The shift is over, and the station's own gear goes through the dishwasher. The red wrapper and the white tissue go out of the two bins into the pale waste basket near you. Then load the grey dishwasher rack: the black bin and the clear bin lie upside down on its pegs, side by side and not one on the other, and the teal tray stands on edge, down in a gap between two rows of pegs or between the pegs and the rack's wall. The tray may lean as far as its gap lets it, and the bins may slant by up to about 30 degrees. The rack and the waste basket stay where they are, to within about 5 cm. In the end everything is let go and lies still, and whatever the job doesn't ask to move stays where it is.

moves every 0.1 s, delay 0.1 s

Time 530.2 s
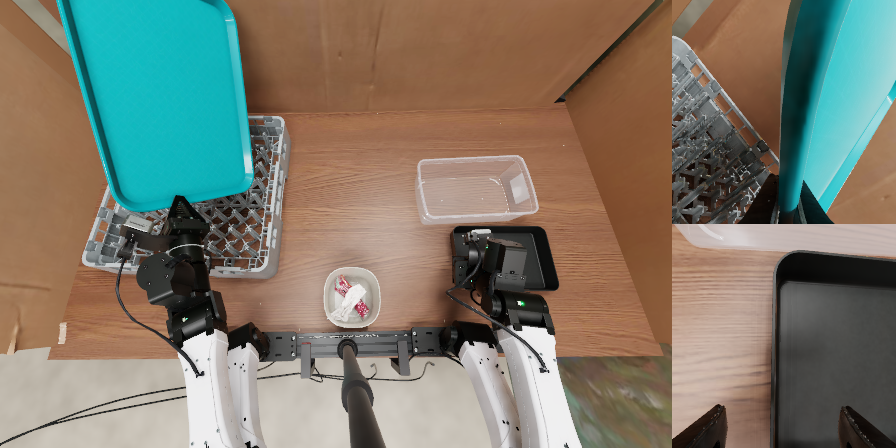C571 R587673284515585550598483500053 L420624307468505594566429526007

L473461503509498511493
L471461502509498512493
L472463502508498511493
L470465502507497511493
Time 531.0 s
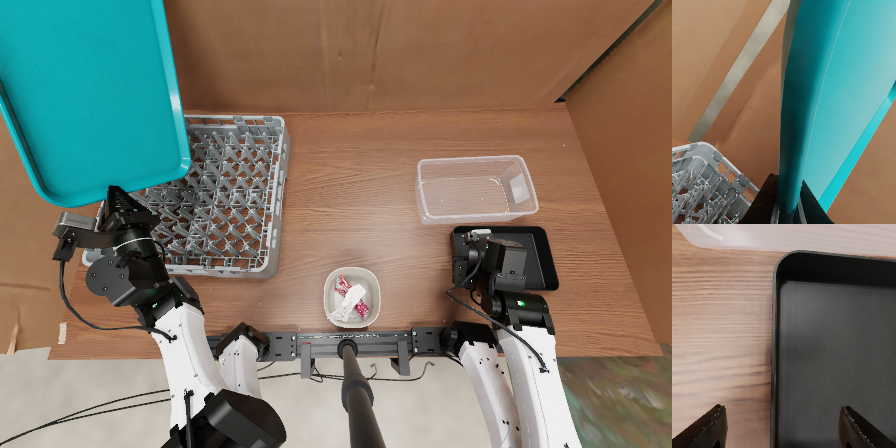C571 R587673284515585550598483500053 L396610306455484588579447530007

L468470502506497511493
L466471502505496511493
L464471502505496511493
L466473503505496511493
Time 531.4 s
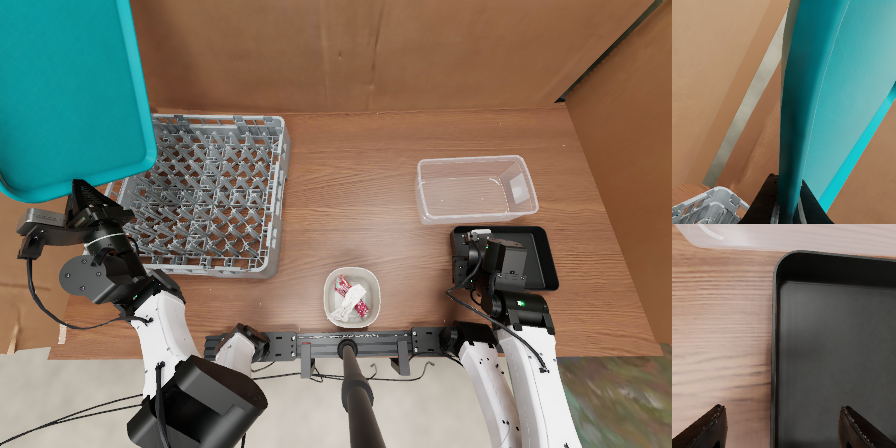C571 R587673284515585550598483500053 L385603306453474585584458533007

L464474503505496511493
L461475503505495512493
L465478503504496510493
L463480503504495510493
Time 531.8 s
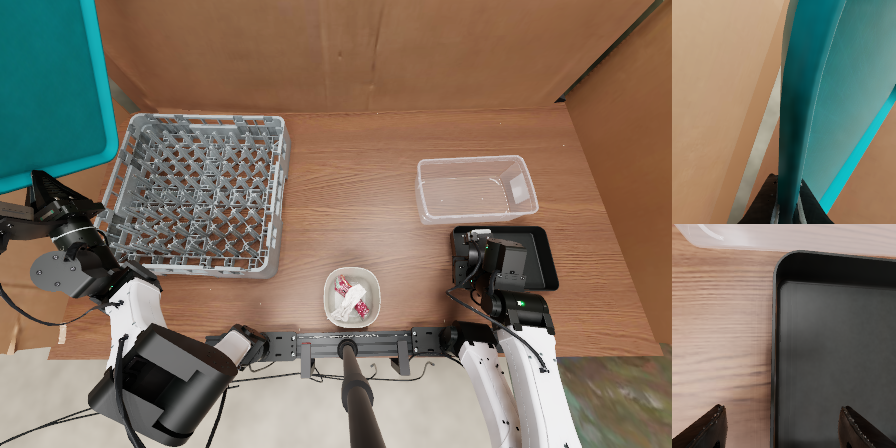C571 R587673284515585550598483500053 L374597307453464581588471538007

L460480505503495512493
L465485506502496510493
L462491506501495510493
L458485502504493512494
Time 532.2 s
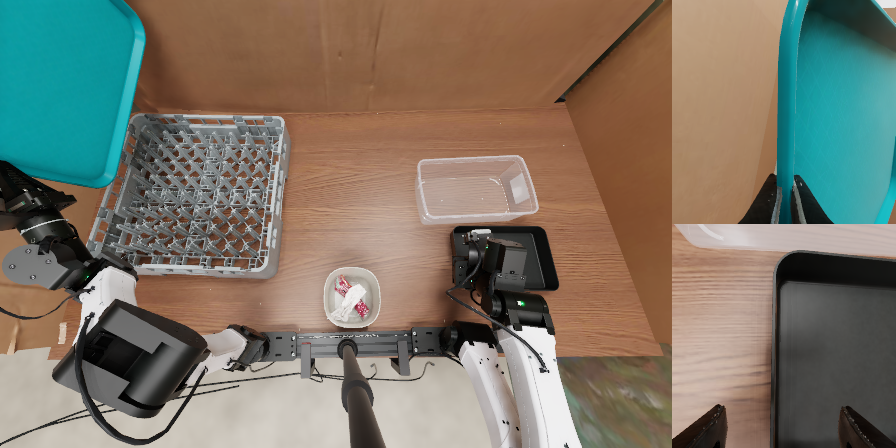C571 R587673284515585550598483500053 L363592308455456578589484543007

L466486502504495509493
L465493501503494507493
L465483497507492509493
L465482496507492509493
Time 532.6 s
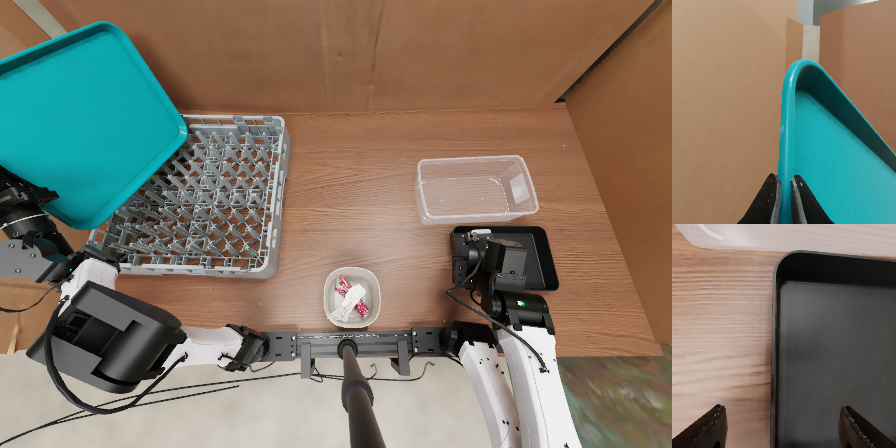C571 R587673284515585550598483500053 L354590311459451577589499547007

L471492496505494503493
L474498497504495501493
L476497498504496502493
L477494497505496503493
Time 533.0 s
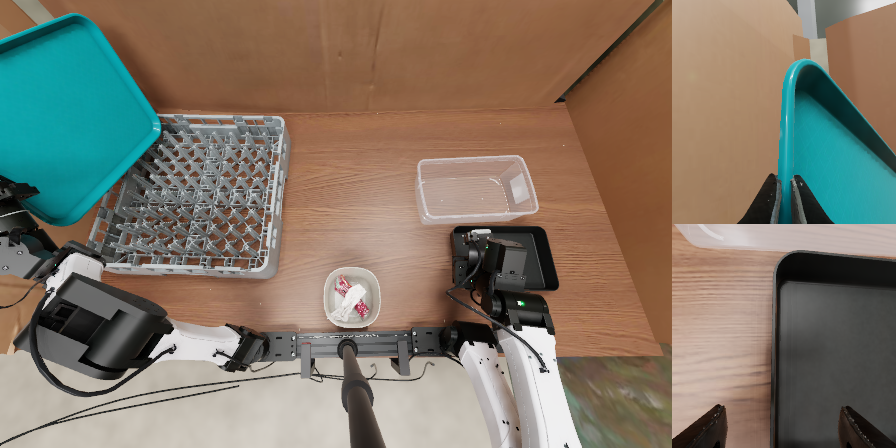C571 R587673284515585550598483500053 L348587311461446574586507551007

L478495496505496502493
L480496496504497501493
L480496497504497500493
L481496497504497501493
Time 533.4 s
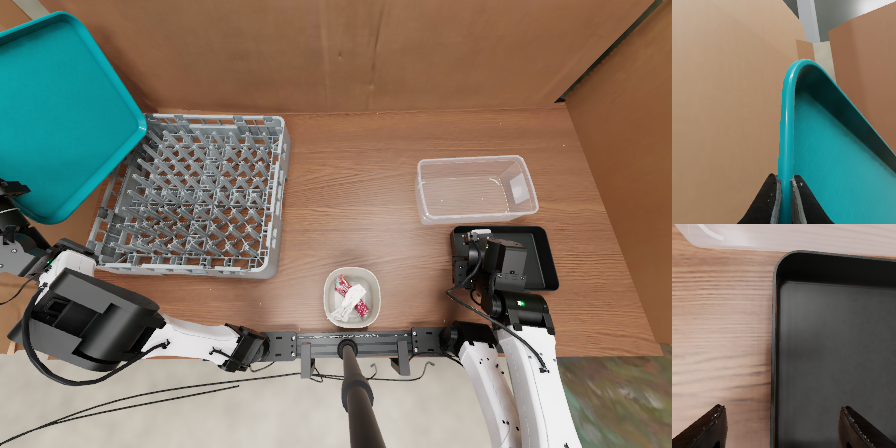C571 R587673284515585550598483500053 L344586311462443573584513553007

L481496497505497501493
L483497496505497499493
L486497495505498498493
L488497494505499497493
